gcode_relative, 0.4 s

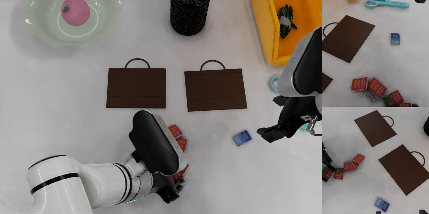R 344 -202 111, 20 31 -93, 85 -53 1, 62. L 268 -29 22, 23 -44 -87, -88 -47 0, 20. Camera 99 0 785, 37 -1 -93, -3 -100 0

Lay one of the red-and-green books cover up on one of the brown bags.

T2 G91 G1 X-0.3 Y1.2 Z24.4 A0.3 B0.2 C0.0 S13.4
